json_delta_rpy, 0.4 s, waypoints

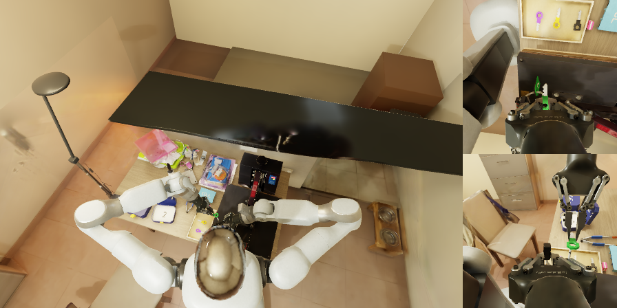R 257 39 251, -4 78 -62, 98 -9 -16, 14. L 314 59 270, -22 -51 -83, 96 -25 -10, 12. Camera -101 -20 1455, 56 -2 -83, -2 -100 1

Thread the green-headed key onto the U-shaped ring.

{"right": {"position": {"x": -0.1, "y": 0.1, "z": 0.1}, "grip": 0.00}, "left": {"position": {"x": -2.4, "y": 0.5, "z": -2.3}, "rotation": {"roll": 0.3, "pitch": 0.1, "yaw": -0.2}, "grip": 0.00}}
